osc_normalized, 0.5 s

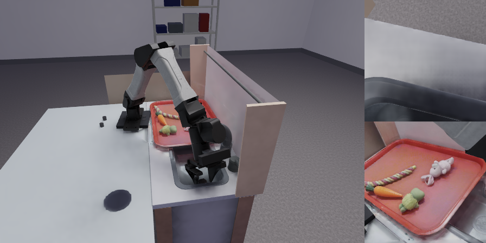R 284 -365 -37, 19 -43 -88, -94 -35 -2, 53. Camera 193 -913 524, 3 86 -51, 100 -4 0

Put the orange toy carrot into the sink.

[-0.049, -0.063, 0.446, -0.027, -0.043, -0.026, -0.44]
